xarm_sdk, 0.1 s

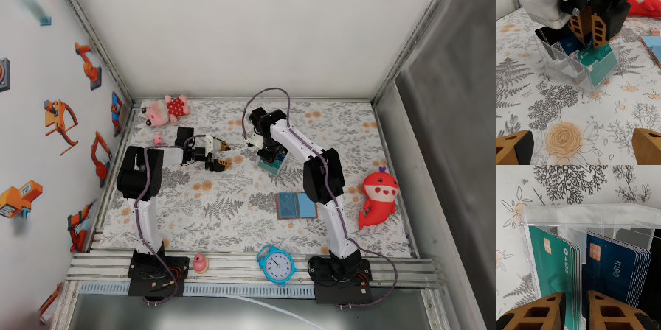R 407 -84 62, 7 -8 -99, 86 -50 10, 13. L 411 88 64, 9 -96 -27, -100 -10 2, 66. Camera -118 -12 946, 48 2 -87, 2 -100 -1
right.set_servo_cartesian([407.3, -83.9, 61.8, 174.4, 1.8, 59.8])
right.set_gripper_position(122)
left.set_servo_cartesian([411.0, 87.7, 63.8, 176.6, -74.6, -81.1])
left.set_gripper_position(600)

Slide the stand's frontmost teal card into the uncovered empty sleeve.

right.set_servo_cartesian([408.6, -83.9, 54.4, 174.2, 2.6, 59.8])
right.set_gripper_position(128)
left.set_servo_cartesian([410.7, 87.6, 64.1, 176.6, -74.6, -81.2])
left.set_gripper_position(605)
